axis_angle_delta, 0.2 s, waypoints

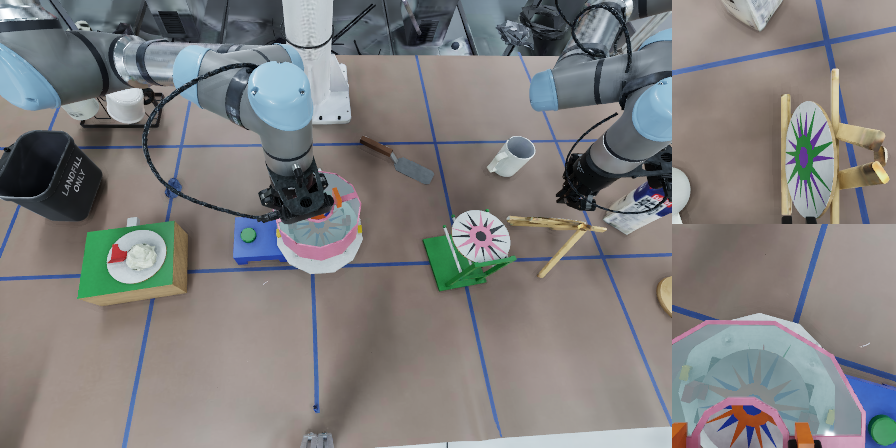R 540 -38 222, 0 -1 -100, 29 -96 1, 11. L 525 563 204, -7 20 -98, 98 -17 -10, 12. Camera 852 -1 823, -41 6 -91, 6 100 4

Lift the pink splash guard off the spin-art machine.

right position: 0.0 0.3 2.6; rotation: 0.80 -0.41 0.43 0.3; gripper: 0.0
left position: 0.0 0.0 0.0; gripper: 1.3
